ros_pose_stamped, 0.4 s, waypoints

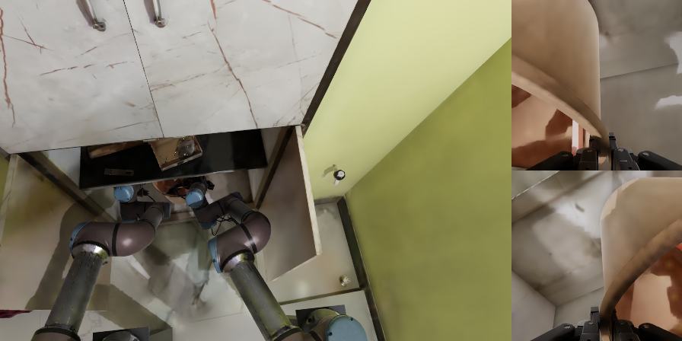R 730 50 272, 58 -13 -80, 36 93 12, 12. L 814 298 273, 67 -29 -68, 29 95 -12, 13. Camera 102 25 1999, 35 -13 -93, -10 -99 10
right_pose: {position: {x: 0.7304, y: 0.0495, z: 0.2718}, orientation: {x: 0.194, y: 0.930, z: -0.002, w: 0.313}}
right_gripper: {position: 0.0124}
left_pose: {position: {x: 0.8145, y: 0.2985, z: 0.2735}, orientation: {x: 0.113, y: 0.910, z: -0.112, w: 0.384}}
left_gripper: {position: 0.0129}

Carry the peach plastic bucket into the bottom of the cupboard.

right_pose: {position: {x: 0.7370, y: 0.0533, z: 0.2692}, orientation: {x: 0.193, y: 0.930, z: 0.001, w: 0.312}}
right_gripper: {position: 0.0000}
left_pose: {position: {x: 0.8206, y: 0.2955, z: 0.2707}, orientation: {x: 0.115, y: 0.909, z: -0.115, w: 0.383}}
left_gripper: {position: 0.0000}
